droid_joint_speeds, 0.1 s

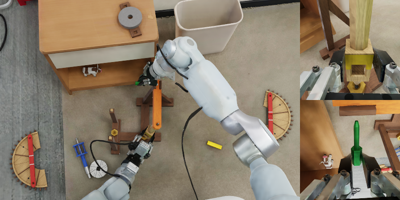R joints -18 81 -5 57 151 28 74, 597 16 232, 9 48 -87, -99 16 -2, 15. L joints 52 -56 41 -77 -19 -15 -20, 433 3 111, 76 -55 -35, -64 -73 -23, 34. Camera 97 64 1443, 33 -6 -94, -18 -98 0

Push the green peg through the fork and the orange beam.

[-0.01, -0.03, 0.00, 0.03, 0.00, 0.00, 0.01, 1.00, 0.00, 0.00, 0.00, 0.00, 0.00, 0.00, 0.00, 1.00]
